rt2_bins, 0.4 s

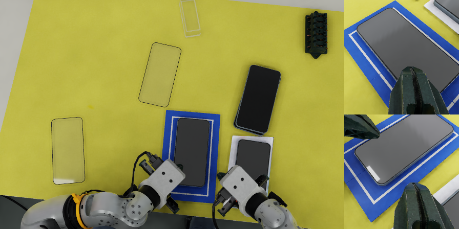R 203 -126 41, 50 58 -65, 77 -64 2, 0. L 216 -34 39, 60 -52 -61, -67 -75 -2, 0. Camera 144 -25 976, 20 1 -98, 7 -100 0

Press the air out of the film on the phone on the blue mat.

0 125 141 126 128 128 128 255 119 131 127 129 132 110 254
